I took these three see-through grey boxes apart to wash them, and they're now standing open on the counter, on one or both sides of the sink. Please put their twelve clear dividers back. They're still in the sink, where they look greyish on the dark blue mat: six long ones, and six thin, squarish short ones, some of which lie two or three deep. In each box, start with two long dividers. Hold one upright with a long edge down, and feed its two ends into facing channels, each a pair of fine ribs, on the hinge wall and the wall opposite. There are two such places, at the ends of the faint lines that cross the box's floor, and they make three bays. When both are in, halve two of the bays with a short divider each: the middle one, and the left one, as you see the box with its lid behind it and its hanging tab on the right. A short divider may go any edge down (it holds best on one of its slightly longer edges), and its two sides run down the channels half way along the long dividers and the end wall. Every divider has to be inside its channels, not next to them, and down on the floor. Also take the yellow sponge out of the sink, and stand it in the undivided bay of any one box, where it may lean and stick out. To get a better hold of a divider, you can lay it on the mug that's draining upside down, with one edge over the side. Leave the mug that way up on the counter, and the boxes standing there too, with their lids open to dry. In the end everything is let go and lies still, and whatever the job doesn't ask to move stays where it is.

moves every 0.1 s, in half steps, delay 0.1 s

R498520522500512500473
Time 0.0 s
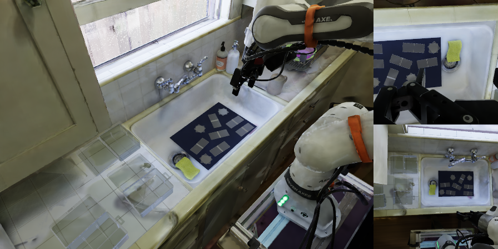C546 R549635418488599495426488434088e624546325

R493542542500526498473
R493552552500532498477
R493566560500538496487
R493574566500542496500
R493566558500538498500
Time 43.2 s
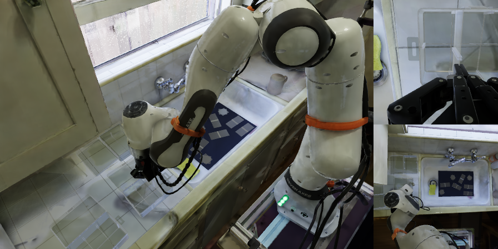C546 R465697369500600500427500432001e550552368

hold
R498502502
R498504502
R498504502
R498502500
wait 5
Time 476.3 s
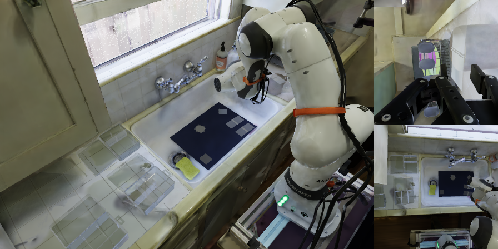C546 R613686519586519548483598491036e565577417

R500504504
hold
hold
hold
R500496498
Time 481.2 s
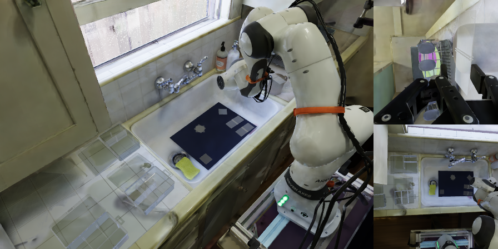C546 R616686522586520547483598490036e567578418

hold
hold
hold
hold
hold
R502498498502500500463
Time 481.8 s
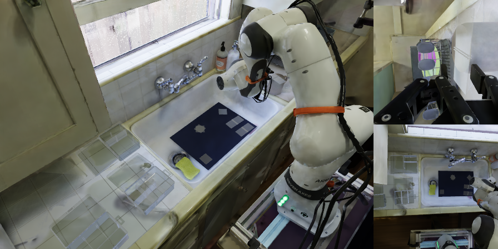C546 R616687522586519548483598490036e567579418

R502498498502500500463
R502498498502500500467
R502498498502500500477
R502500498502500500488
hold
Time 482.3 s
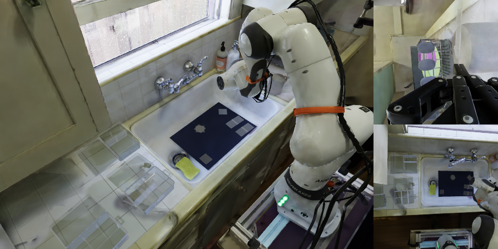C546 R616686522586519548484598490001e567579418

hold
hold
hold
hold
hold
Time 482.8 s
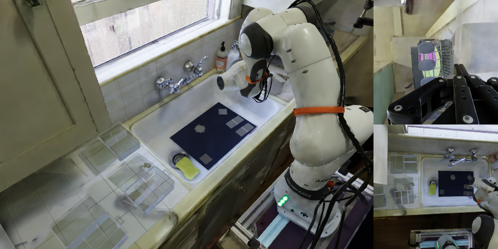C546 R617687522586519548483598491001e567578418

hold
R488476492
R478456486498502500499
R457446469496504506499
R439442451492506510499
R447452449490508512499
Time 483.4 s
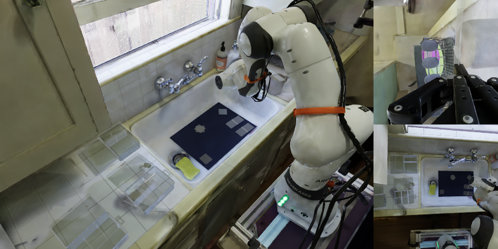C546 R613683521586519548483598492001e566577417

R439462439488510514499
R438472433486510516499
R432478426484512518499
R447482441486508514499
R445480439486508514499
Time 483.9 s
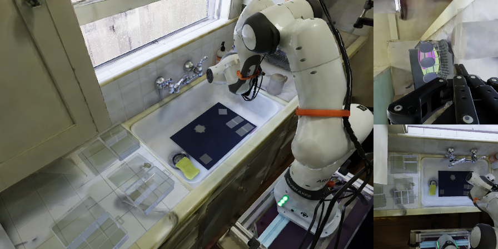C546 R600679512586528543474596490001e564569410

R441480437486510514499
R434480430484512518499
R445480443486508514499
R441478443486508514499
R439478439486508516499
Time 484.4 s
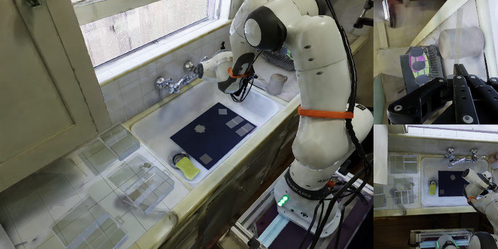C546 R590678505585536538466593488001e564564406

R432480430486510518499
R445480445486508514499
R441476443486508516499
R439478441486508516499
R432478432486510518499
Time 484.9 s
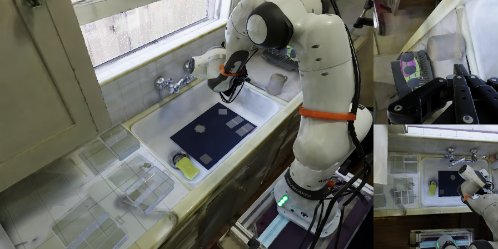C546 R578676495584545531457589487001e563560401

R445478445488506514499
R441478443488506516499
R437478441488506518499
R429478434488508520499
R445478447488506516499
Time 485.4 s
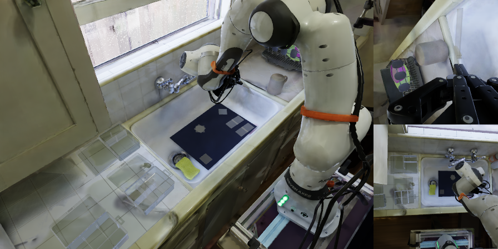C546 R566675486580554525448584487001e563557397

R441476447488506516499
R435478445488508516499
R425480440488508520499
R439480455490506516499
R435480457490506516499
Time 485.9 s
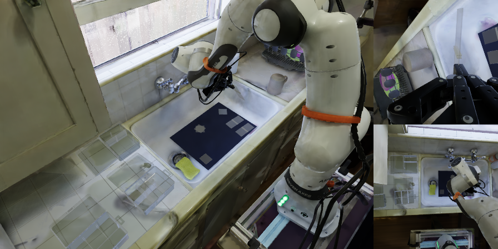C546 R555674478577561520440579486001e563555394

R431480454492508518499
R419482450490510520499
R435480461492508516499
R429480460494508516499
R425482458494508518499
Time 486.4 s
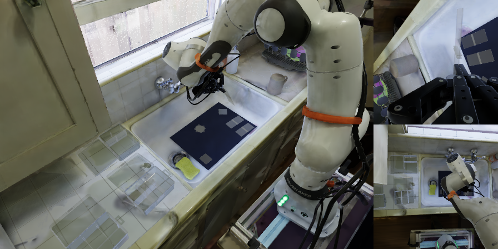C546 R543673469571569515432572487001e562554391

R415484452494510520499
R433484462496508516499
R429484462496510516499
R425484460496512518499
R413486456496512520499
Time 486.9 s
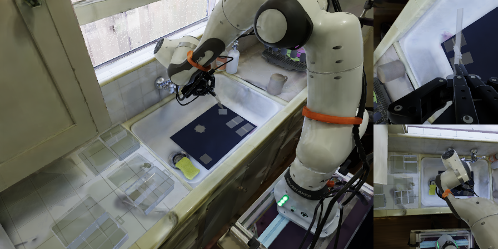C546 R530673462565576511425566489001e561554390

R429486466496510516499
R425488466496510516499
R419490464496510518499
R409494460496512520499
R425494470496510516499
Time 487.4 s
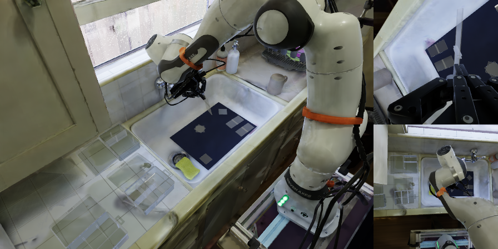C546 R518673455558581507419558492001e559554388

R419498472496510518499
R413502472496510518499
R401506468496512522499
R416506478496508518499
R410506478498508520499
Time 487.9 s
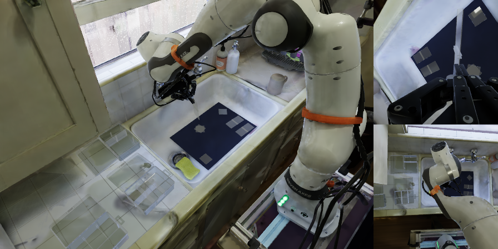C546 R507673449552586503415552496001e557555388

R406508478498510522499
R395510472497512524499
R412506478498510520499
R408506478498508520499
R402508478498510520499
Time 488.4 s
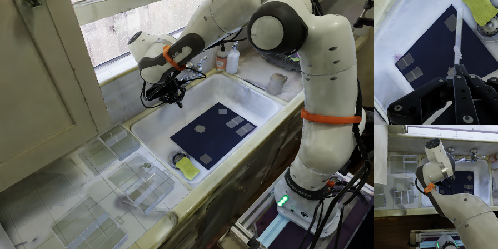C546 R494675444544590501410544500001e554557388

R393510476497510524499
R410508482498508520499
R408508482498510520499
R402508480498510520499
R391508476497512524499
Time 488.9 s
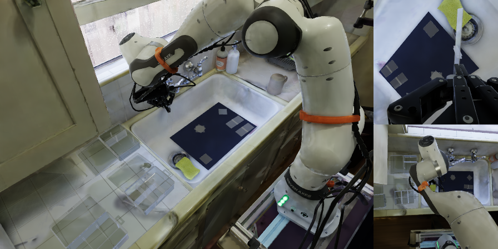C546 R480677439535594500406535504001e551559388

R408504480498510520499
R406506480498510520499
R402506480498510522499
R391506476499510524499
R408504482498508520499
